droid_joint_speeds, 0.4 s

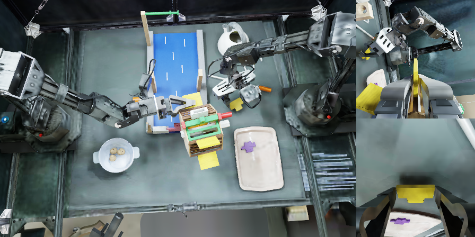R joints -22 12 31 17 67 -146, 51 -196 27, -37 -20 -91, 42 -91 2, 53. L joints -11 6 44 -29 -55 -64, -19 -24 208, 20 -98 0, -13 -3 99, 6. Camera -316 27 970, 32 -1 -95, -6 -100 -1

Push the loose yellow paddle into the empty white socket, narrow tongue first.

[0.41, -0.60, -0.21, -0.40, 0.32, 0.81, 0.35, 0.00, 0.00, 0.00, 0.00, 0.00, 0.00, 1.00]
